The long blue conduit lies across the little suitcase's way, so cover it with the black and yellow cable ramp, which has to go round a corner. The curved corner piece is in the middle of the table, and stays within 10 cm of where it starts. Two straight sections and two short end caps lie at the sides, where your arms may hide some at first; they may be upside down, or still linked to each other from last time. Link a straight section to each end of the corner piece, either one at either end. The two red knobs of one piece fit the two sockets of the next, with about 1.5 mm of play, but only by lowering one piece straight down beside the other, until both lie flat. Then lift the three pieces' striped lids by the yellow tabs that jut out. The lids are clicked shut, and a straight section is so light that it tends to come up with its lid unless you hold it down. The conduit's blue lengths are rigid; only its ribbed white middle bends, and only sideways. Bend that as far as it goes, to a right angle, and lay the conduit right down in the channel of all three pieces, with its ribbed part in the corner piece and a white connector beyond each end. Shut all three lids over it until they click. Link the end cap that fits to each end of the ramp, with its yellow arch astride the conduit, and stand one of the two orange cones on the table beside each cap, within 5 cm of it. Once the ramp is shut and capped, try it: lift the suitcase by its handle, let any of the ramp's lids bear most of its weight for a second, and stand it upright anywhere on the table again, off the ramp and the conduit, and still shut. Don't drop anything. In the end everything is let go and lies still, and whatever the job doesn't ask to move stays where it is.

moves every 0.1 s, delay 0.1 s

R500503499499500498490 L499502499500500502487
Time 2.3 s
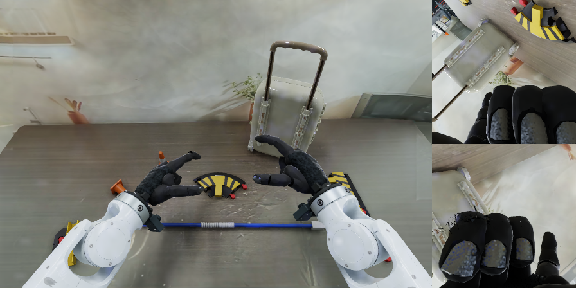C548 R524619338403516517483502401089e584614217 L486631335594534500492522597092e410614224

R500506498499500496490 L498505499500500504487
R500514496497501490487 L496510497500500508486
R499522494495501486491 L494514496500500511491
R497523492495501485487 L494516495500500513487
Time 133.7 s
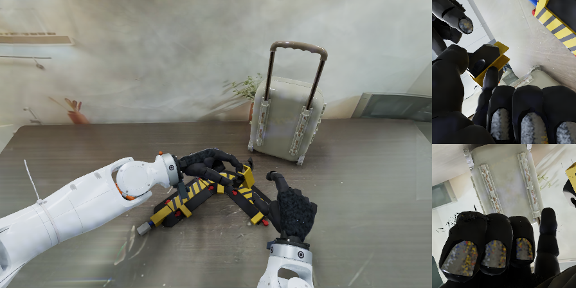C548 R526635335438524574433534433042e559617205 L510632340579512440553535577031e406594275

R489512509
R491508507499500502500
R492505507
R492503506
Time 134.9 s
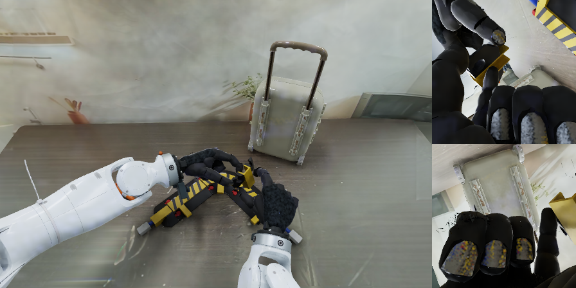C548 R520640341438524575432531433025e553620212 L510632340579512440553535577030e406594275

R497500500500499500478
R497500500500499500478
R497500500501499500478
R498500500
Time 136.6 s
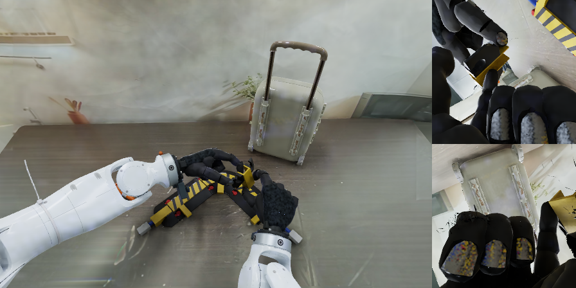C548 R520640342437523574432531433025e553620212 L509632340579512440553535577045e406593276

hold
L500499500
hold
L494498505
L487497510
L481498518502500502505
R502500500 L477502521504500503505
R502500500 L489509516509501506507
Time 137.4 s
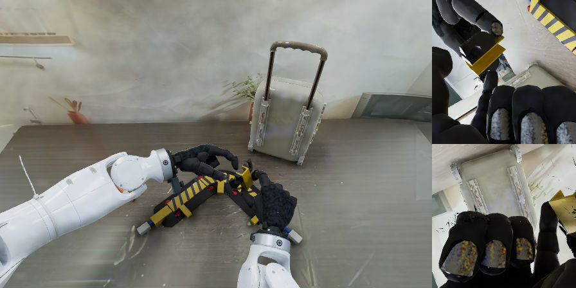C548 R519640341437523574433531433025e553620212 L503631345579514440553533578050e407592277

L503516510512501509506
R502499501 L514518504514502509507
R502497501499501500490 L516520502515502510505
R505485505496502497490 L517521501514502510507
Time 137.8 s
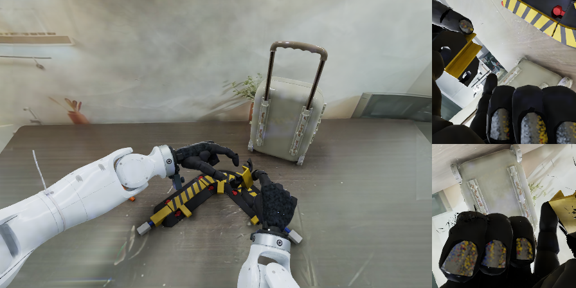C548 R520639342438526574433531433025e555620213 L508640348573540444551523583059e411592280

R507474509493502494490 L517520501515502510506
R508464511491501492490 L516520502515502510505
R509461512490502490490 L517520501515503510500
R505472508495501494490 L509512501508502506500
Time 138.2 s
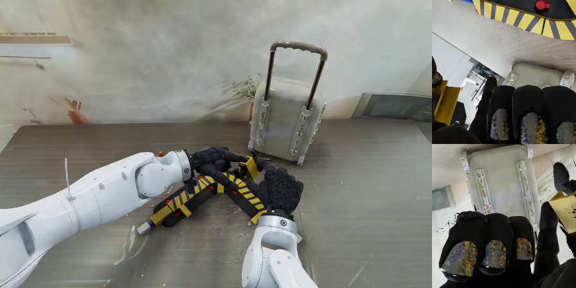C548 R524630345445544571434529431024e559620216 L515647348565559452552512585064e415593282

R504479505495501495490 L509512501508501506500
R508484503489502490490e501502513 L512518504513501509500
R510479503488502489490e495502514 L515517500512502508500
R512485502487503490490 L509514501509501506500
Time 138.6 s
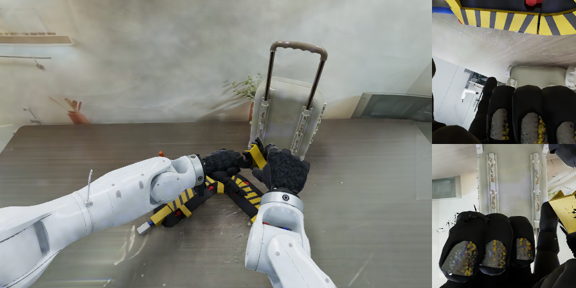C548 R527624346453560564436527428024e562621222 L520652348558571461553504585064e419594283

R513491500488503489490 L503508502505500504500
R511495497488502489490 L501503501
R509504493487502489490e492501510
R510508492488503489490e491501508
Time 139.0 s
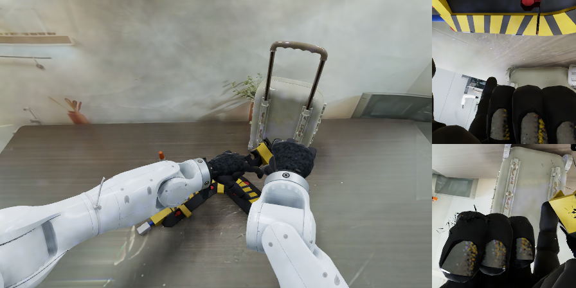C548 R533623345468579553437524426024e561622227 L521654349556575464552502585064e421594283

R511515489487503489490
R510519488487502489490
R508525486487502489490
R509528484488502489490
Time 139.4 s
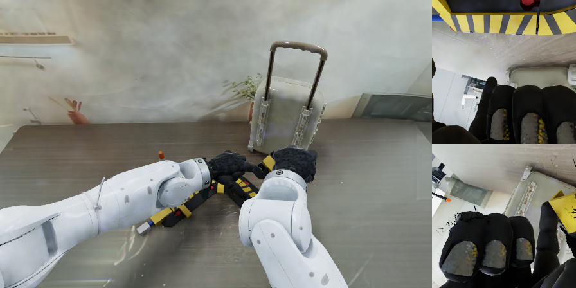C548 R539631340485592537437520425024e559622229 L521654349555575464553502585064e421594283

R505521489491501493490
R504522488492501494490
R506527485492502493490
R505530483491501493490
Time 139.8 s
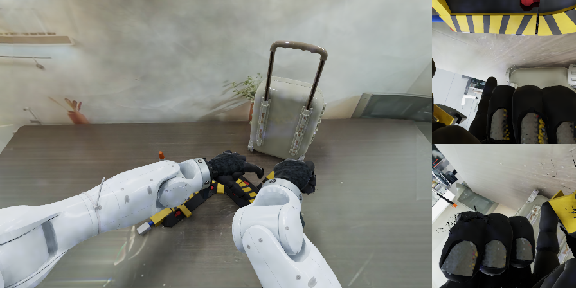C548 R542640334496596526437518424024e558622228 L521654349555575464553502585064e421594283

R505531484491501494490
R505530485493501494490
R504528486494501495490
R502521489495500497490
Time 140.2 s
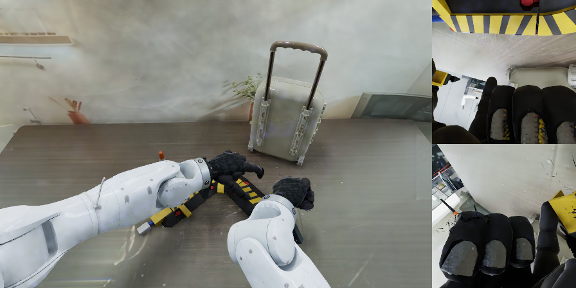C548 R544652328504599516438515423024e558622225 L521654349555575464553502585064e421594283

R502517492497500498490
R501515494498500498490
R500514495
R500511497
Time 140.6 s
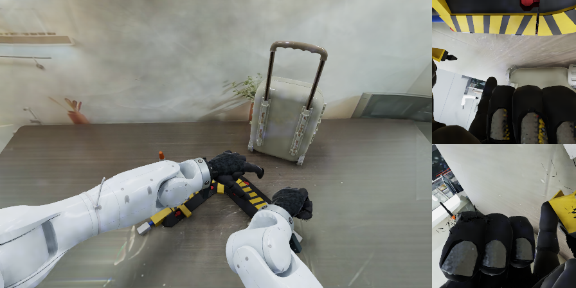C548 R545658326507599513438514423024e559622224 L521654349555575464553502585064e421594283

R500509497499500499490
R500508497
R500506498
R499507498
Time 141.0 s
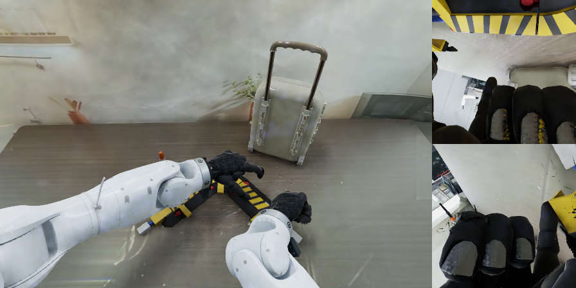C548 R545661325508599512438514423024e559622224 L521654349555575464553502585064e421594283

R499508499
R499507499
R499503499
hold
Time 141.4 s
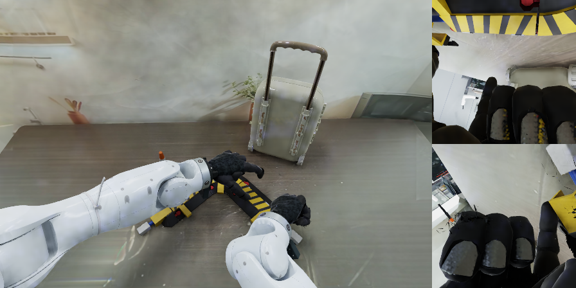C548 R545663325508599512438514423024e558622224 L521654349555575464553502585064e421594283

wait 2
R500504501499501499490
R501507503
R500507503
R500506502
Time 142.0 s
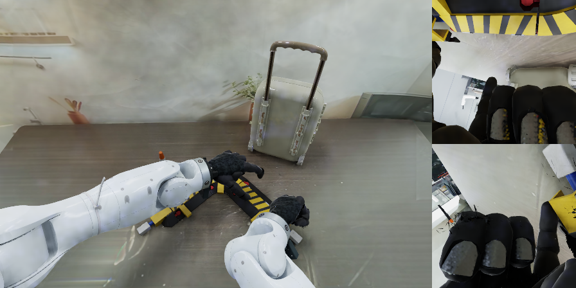C548 R545666325509599511437514423024e558622224 L521654349555575464553502585065e421594283

R500505501
R500503501
R500502502
R499501503
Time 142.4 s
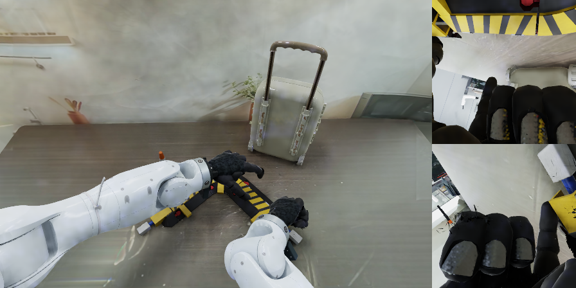C548 R545667325509599511437514423024e558622224 L521654349555575464553502585065e421594283

R499501503
R498502502
R499504501
R500507501
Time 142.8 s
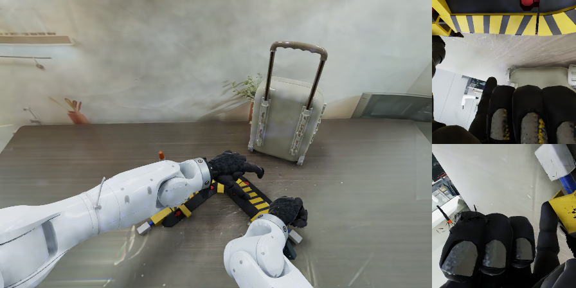C548 R545668326509599512437515424024e557622225 L521654349555575464553502585065e421594283

R500506500
R500506500
R500507500
R500505500
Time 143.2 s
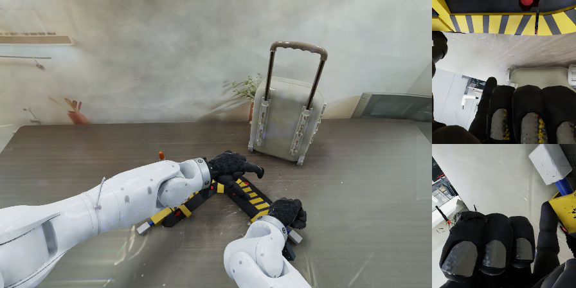C548 R545671326509599511437515424024e557622225 L521654349555575464553502585065e421594283

R500502500
R500502499
R500502499
R500502499
R500502499
R500502499
R500502499
R500502499
R500502499499500500520 L493500503501500502495
R500502499499500500520 L486499507501500504495
R500502500499500500514 L476497512502500507491
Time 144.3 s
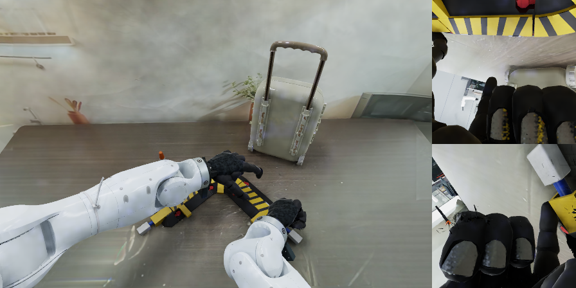C548 R545671326509599511437514424036e557622225 L518655350553577465552503585062e419593284

R499500501 L471496515503501508493
R499500500 L471496515503501508500
R499494500 L471497515503500509494
R499488500 L470497515503500509494
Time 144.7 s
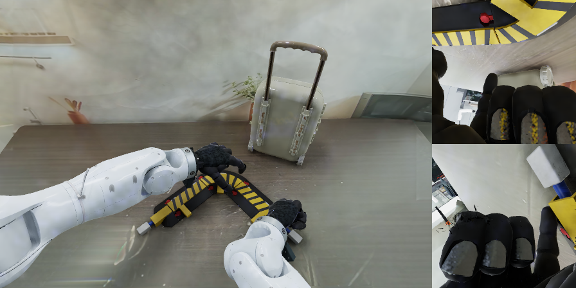C548 R545671326509599510437514423038e557622225 L506654357542585467552507585050e415588285

R499484501 L469496516503501509500
R500489501 L480497510502501506500
R500487501 L479497511502500506493
R501482500 L473498513502500508493
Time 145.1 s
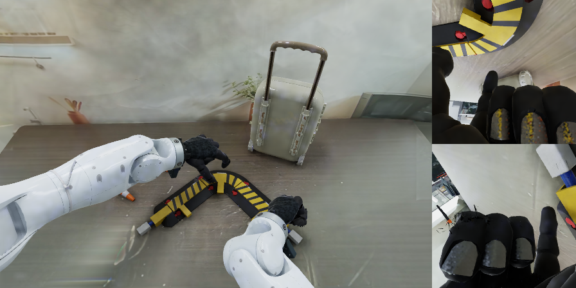C548 R545666326509599510437513423039e557622225 L496653361533590470552509585044e411584286

R501478501 L468497518503500509500
R501485501 L480498511502500506500
R501492501 L479498511502501506495
R501496500 L473498513502501508495
